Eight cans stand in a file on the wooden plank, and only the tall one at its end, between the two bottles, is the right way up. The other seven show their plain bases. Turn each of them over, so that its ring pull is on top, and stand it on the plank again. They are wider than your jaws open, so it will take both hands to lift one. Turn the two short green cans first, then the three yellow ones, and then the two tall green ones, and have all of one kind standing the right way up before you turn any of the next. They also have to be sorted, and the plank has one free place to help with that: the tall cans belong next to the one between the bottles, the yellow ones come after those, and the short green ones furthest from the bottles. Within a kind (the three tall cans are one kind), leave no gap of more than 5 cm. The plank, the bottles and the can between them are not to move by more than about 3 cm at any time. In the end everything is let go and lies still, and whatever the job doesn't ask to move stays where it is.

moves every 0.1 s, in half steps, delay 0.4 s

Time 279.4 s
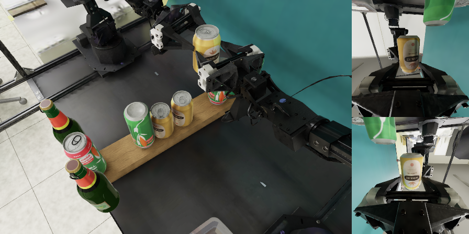C556 R516598365451510587413499451064 L512596370572509431569499572062

R500496502
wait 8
R499520502502502500490 L499524502
R495544503 L494548508500502500490
R496590499500506502490 L493594506500508502490
R496622493499508502490 L490624502500510502490
R499640490 L492642500502508501490
R499642490 L490646501
R501626489 L492628500
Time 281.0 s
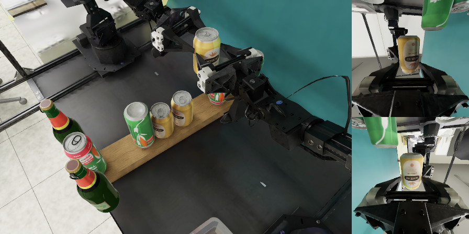C556 R516603367453510588412499453064 L512601371572508431569500572062

R501608489 L490610501
R499582490 L490584501
R499562490 L492566500
R499542488 L491546498
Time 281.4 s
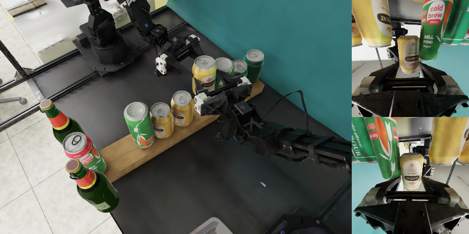C556 R516627367456510589410498456064 L513625372570509429571501570062

R501532487 L492534500
R501522489 L492528500502502500505
R499520488 L491526498
R500506485502498500514 L492510500502502500514
